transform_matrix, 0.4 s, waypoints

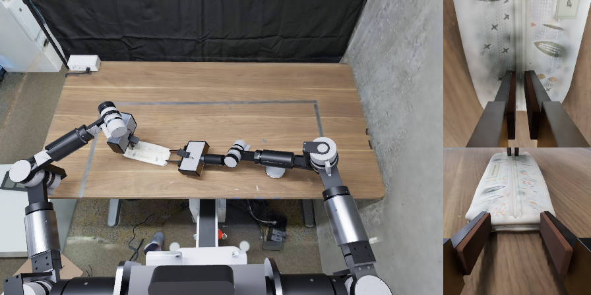R 532 152 19, 25 88 -41, 96 -28 0, 41. L 575 324 27, 0 0 -100, -97 24 0, 6. Camera 43 -45 1098, 44 -2 -90, -1 -100 2
right matrix: 0.114 0.961 0.251 0.532 0.392 -0.276 0.877 0.152 0.913 -0.002 -0.409 0.019; gripper: 0.041
left matrix: -0.245 -0.970 0.000 0.575 -0.970 0.245 -0.003 0.324 0.003 0.000 -1.000 0.027; gripper: 0.006

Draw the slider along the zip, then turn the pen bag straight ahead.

right matrix: 0.114 0.961 0.251 0.531 0.393 -0.276 0.877 0.152 0.912 -0.002 -0.409 0.018; gripper: 0.039
left matrix: -0.248 -0.969 -0.001 0.565 -0.969 0.248 -0.005 0.283 0.005 -0.001 -1.000 0.026; gripper: 0.004
